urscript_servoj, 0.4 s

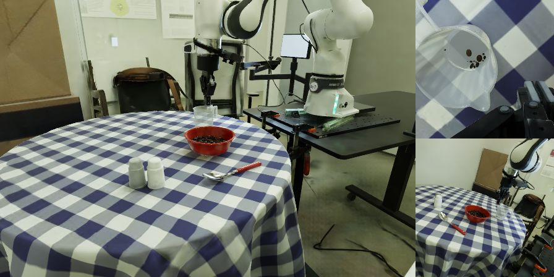R joints 4 11 -12 -140 2 152 -2, 484 -69 124, 1 0 -100, 12 99 0, 5. Camera 851 763 347, -38 -85 -37, -91 41 0
servoj([0.0673, 0.1838, -0.2032, -2.4516, 0.0370, 2.6473, -0.0326])
rq_move(239)

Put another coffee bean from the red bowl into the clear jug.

servoj([-0.0175, 0.2022, -0.2527, -2.4567, 0.0700, 2.6688, -0.1390])
rq_move(255)
